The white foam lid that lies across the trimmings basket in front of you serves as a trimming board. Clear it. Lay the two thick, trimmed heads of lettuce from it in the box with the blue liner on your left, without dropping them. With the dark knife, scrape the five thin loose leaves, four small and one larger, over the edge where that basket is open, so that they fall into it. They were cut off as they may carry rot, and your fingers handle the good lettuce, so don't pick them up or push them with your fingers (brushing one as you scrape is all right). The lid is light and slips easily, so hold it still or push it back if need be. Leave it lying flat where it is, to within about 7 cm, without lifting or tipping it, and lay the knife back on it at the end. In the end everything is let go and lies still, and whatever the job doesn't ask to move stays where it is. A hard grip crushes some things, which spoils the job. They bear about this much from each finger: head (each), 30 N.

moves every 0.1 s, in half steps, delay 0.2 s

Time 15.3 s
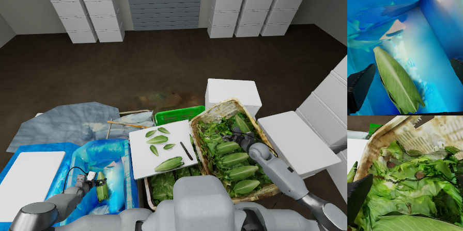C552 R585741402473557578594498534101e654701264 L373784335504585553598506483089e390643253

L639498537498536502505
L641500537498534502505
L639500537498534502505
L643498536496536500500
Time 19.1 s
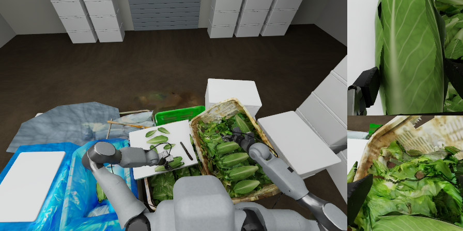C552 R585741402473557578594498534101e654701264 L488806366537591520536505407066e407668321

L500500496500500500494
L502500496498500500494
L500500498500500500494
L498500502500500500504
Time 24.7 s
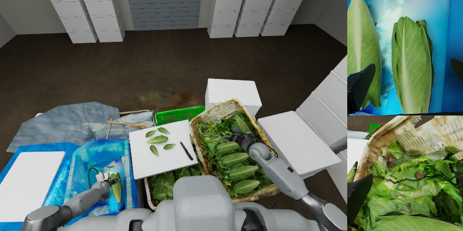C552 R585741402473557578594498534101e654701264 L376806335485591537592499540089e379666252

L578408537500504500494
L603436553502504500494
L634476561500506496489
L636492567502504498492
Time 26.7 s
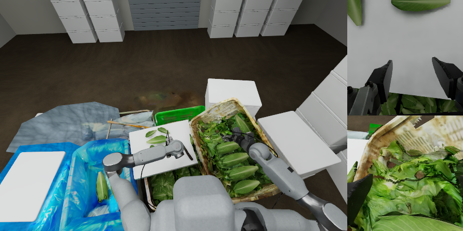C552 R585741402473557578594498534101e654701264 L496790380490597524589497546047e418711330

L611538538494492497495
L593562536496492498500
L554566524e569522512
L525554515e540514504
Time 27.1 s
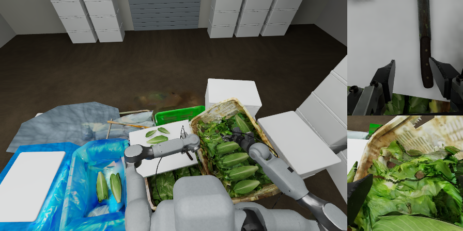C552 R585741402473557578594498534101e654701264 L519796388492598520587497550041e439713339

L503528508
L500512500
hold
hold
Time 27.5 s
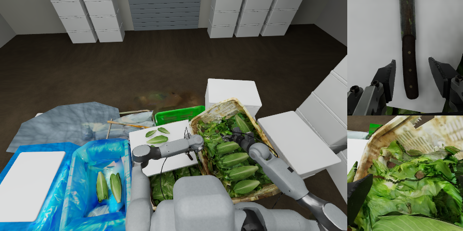C552 R585741402473557578594498534101e654701264 L522803389492598519586497551041e447716340

hold
L500506498
L498512498
L498516500498502500500
L496516500
L496512500
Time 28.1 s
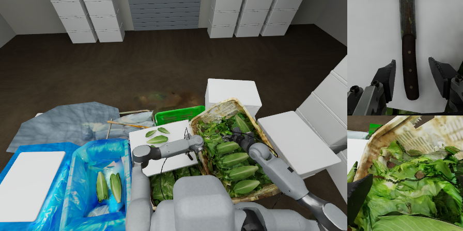C552 R585741402473557578594498534101e654701264 L522804389492598519586498550041e447716340

L498512498
L498514500
L496512500
L498512500
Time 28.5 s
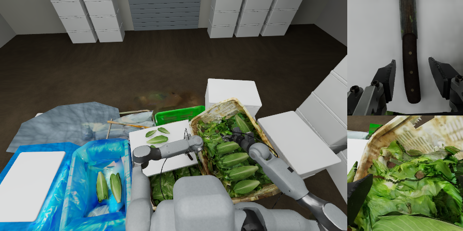C552 R585741402473557578594498534101e654701264 L522807389492598518586498550041e447717340

L498512500
L498512500
L498508500
L500506500
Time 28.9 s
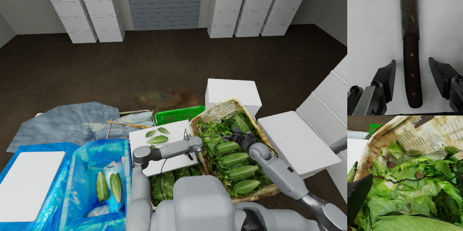C552 R585741402473557578594498534101e654701264 L522809389492598518586498550041e447718339

L500506500
L500508500
L500500500
L500500500
hold
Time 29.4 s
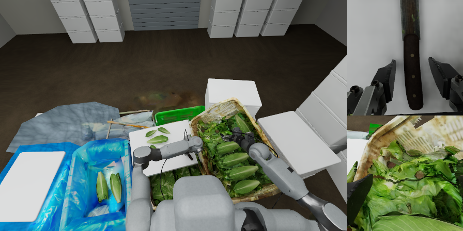C552 R585741402473557578594498534101e654701264 L522809390492598519586497550041e447719339

hold
L500500500500500500489
L500498500500500500489
L500500500500500500462
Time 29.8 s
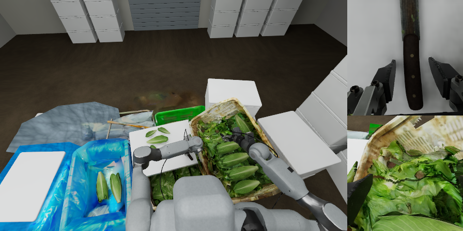C552 R585741402473557578594498534101e654701264 L522809390492598519586498550038e447719339

L500500500500500500467
L500500500500500500479
L500500500500500500480
L500500500500500500480
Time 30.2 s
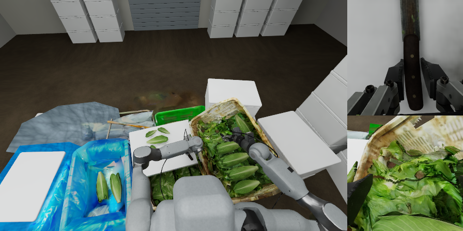C552 R585741402473557578594498534101e654701264 L522809390492598519586498550021e446718339

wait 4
L496482500496502498490
L492464499494504497490
L481458508496512500490
L479462510496518502490
L454474513497534510490
L437478521500550516490
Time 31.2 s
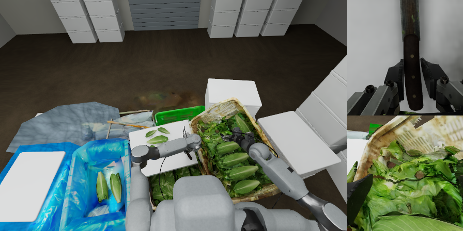C552 R585741402473557578594498534101e654701264 L519804389493599514590500543021e443715340

L423486524504556521490
L421488524504558521490
L419490521502560522490
L417488521502560522490
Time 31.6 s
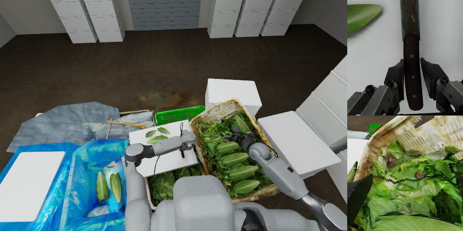C552 R585741402473557578594498534101e654701264 L505801393487597519599512505021e435708339

L417488521504560523490e453436489
L417488521504560523490e478364498
L413486521501560524490
L400480527503560528490
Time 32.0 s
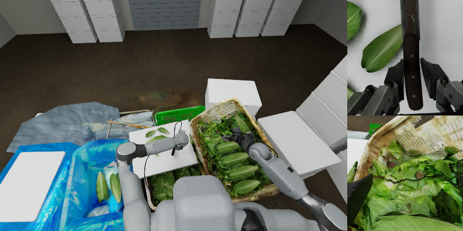C552 R585741402473557578594498534101e654701264 L491800397485595527589525462021e429694337

L396482527505560529490
L399486523505560527490
L414494513500552522490e494440477
L428496510500546520490e510442483
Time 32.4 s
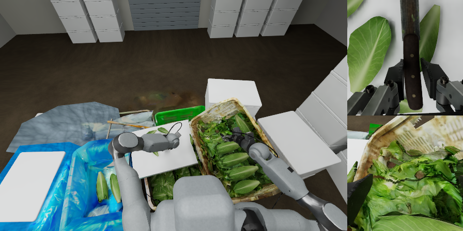C552 R585741402473557578594498534101e654701264 L474797403482591537558540429021e431668336

L455500511500528514490
L474514503499510510490
L496512504500504504490e531490507
L500504502e526488505
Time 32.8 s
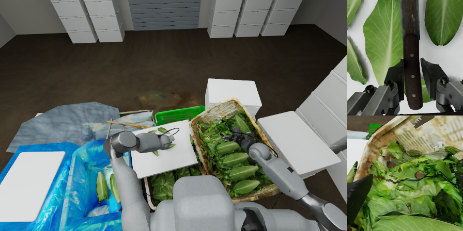C552 R585741402473557578594498534101e654701264 L464798405481590540538544419021e432660333

L498496504
L500496504
hold
hold
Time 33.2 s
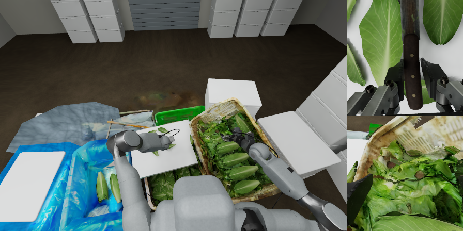C552 R585741402473557578594498534101e654701264 L463799405481590540537544418021e435660334

L501510506
L499522510
L502528496500504500490
L506524485e525498507
L516518464498510500490e522486502
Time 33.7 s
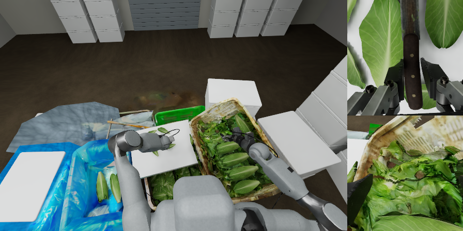C552 R585741402473557578594498534101e654701264 L464801406482589541536545418021e436661335

L519510454498516500490
L523512436497514494490
L527514422493508489490
L530514411491506491490
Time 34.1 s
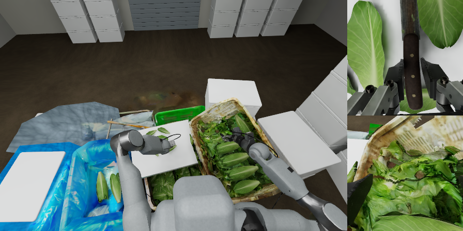C552 R585741402473557578594498534101e654701264 L468804398487590542531544415021e437660335

L534512409491508493490
L539510404489506493490
L537508403489502495490
L536506405489502495490
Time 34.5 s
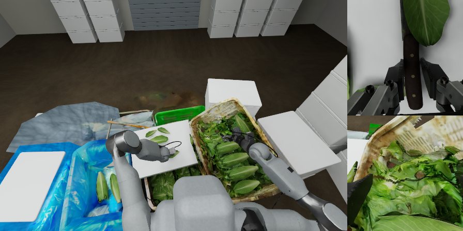C552 R585741402473557578594498534101e654701264 L473806383493593537529538412021e434659333

L537506403489502495490
L534506405489500495490
L537506403489500495490
L531506423492500497490
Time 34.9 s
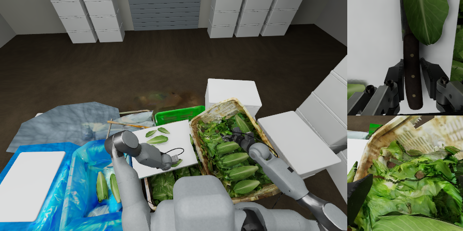C552 R585741402473557578594498534101e654701264 L480808363496595530530529409021e433659333

L525504440
L515502469
L508502483
L504500496
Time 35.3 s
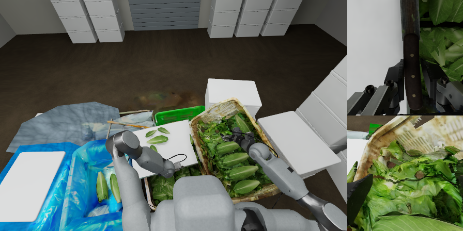C552 R585741402473557578594498534101e654701264 L484809351497596527531526409021e434660334

L504500496
L504500496
L504500496
hold
hold
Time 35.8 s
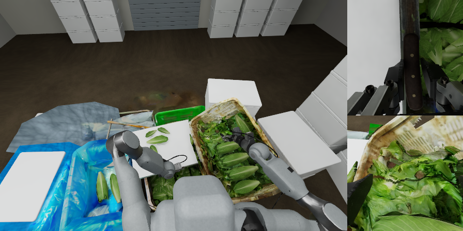C552 R585741402473557578594498534101e654701264 L484809351497596527531526409021e434660334

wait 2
L491490505500492498490
L483480508501484494490
L472470519503470492490
L461468524503462492490e465474472
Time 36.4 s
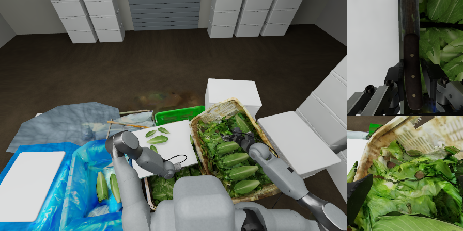C552 R585741402473557578594498534101e654701264 L483807351498597526536525410021e431659332

L454474531503452492490e465482474
L444482536501444494490
L439492540499438492490
L441492546501436492490
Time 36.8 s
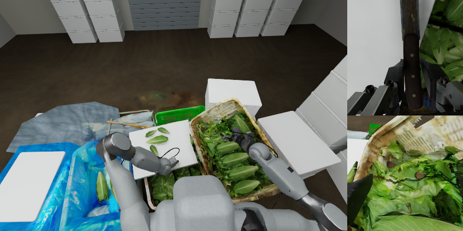C552 R585741402473557578594498534101e654701264 L474803355494597524565522428021e424656328

L439492546501434492490
L441492546501436492490
L439494546501436492490
L437494545501436492490e445536474
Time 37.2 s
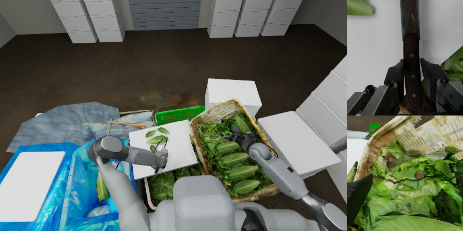C552 R585741402473557578594498534101e654701264 L462801363489598519592517465021e415659323

L437494545501436492490e439546471
L441496544501434490490
L454498537501444492490
L458502532501456494490e460552482
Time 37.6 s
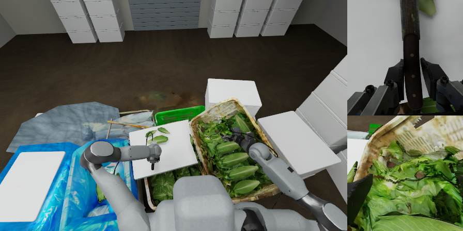C552 R585741402473557578594498534101e654701264 L450800370487598513599512510021e406666319

L474522521498476496490e461568488
L489542513496490496490
L503538508
L509526509e495550506
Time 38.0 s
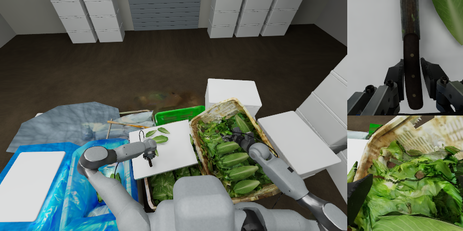C552 R585741402473557578594498534101e654701264 L445804374488599509595509529021e401674317

L525512515500504502490e495552508
L539506512498506502490
L536500518500522502490
L522498517500536502490e500520502
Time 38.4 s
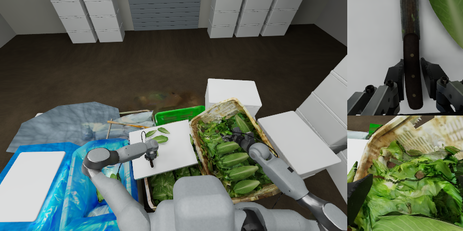C552 R585741402473557578594498534101e654701264 L449808376487599508596511527021e401682319

L505500513500546504490e487520491
L503500508500550502490
L503500506500556504490
L499498506499558506490
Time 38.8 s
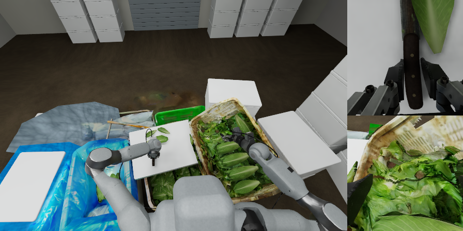C552 R585741402473557578594498534101e654701264 L452808379488598512599513495021e401684320

L499500506499558506490
L499500508500558504490e523440511
L500500504498558504490e538424518
L489494507499558510490
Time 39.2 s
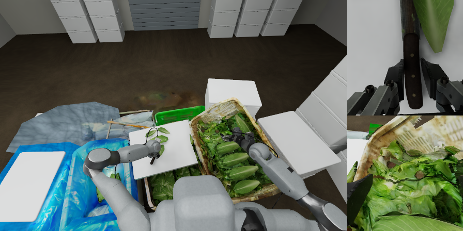C552 R585741402473557578594498534101e654701264 L454808380492598517588515454021e402680320

L491498505501556508490
L500500504499556506490
L502500496500548504490e537450514
L505498494502542504490e544444517
